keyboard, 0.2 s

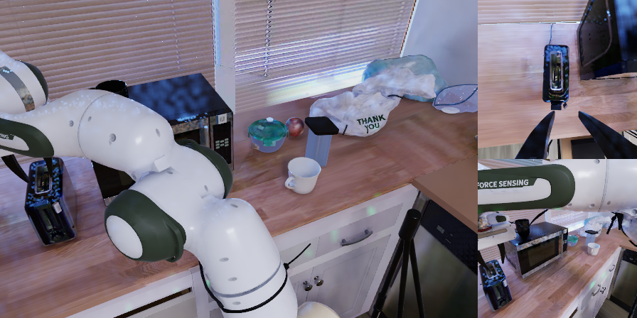R -488 597 686, 2 100 5, 94 -4 35, 49. Camera 848, 0 62 78, 100 0 0

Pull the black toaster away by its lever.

> a1 f10 s1
